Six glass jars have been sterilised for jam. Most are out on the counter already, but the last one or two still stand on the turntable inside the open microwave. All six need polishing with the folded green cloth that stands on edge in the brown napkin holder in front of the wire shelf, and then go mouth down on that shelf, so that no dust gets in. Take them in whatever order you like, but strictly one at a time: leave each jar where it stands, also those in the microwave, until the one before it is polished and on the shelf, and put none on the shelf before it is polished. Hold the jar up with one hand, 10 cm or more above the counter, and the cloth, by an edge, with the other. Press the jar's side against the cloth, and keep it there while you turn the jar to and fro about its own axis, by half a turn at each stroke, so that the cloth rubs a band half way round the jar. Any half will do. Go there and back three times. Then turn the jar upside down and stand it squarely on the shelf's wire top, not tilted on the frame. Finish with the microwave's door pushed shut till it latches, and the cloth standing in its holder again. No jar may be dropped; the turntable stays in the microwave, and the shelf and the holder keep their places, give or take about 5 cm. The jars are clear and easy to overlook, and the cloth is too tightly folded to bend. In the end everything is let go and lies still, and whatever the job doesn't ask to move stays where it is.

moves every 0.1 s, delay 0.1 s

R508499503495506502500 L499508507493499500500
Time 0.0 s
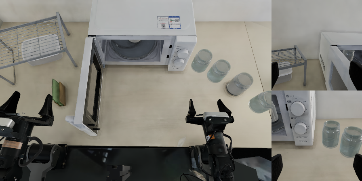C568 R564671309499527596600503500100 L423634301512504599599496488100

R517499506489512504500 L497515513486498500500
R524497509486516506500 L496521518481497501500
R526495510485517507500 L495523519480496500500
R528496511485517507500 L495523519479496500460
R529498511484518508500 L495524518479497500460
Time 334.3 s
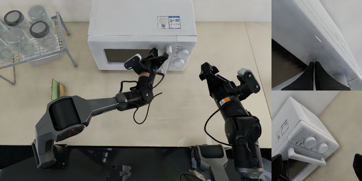C568 R564643322498549587564567463099 L520662358526518595564423498000

L497493483502499499540
L497493485502498499540
L497493486502498499540
L497493487501499499539
L496493488501499499525
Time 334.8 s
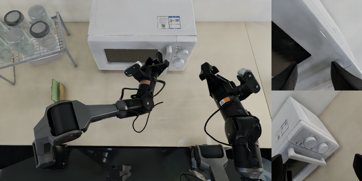C568 R564643322498549587564567463099 L520662352525518595564423497053

L496493489501499499509
L497494489
L497494490
L497494493
L497493496
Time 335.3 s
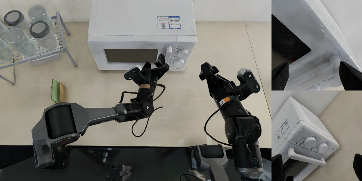C568 R564643322498549587564567463099 L520662348526518595564423497070

L497494497
L497494497
L497493498
L497493498
L497495498
L498497499
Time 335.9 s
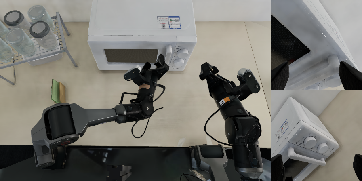C568 R564643322498549587564567463099 L519661348525517595564423497070

hold
hold
hold
hold
hold
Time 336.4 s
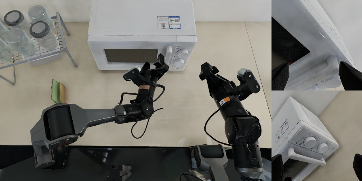C568 R564643322498549587564567463099 L519660347525517595564423497070

hold
hold
hold
hold
hold
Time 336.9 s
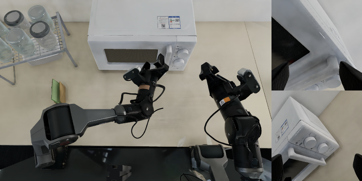C568 R564643322498549587564567463099 L519660347525517595564423497070

hold
hold
hold
hold
hold
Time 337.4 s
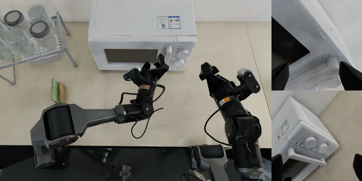C568 R564643322498549587564567463099 L519660347525517595564423497070

done
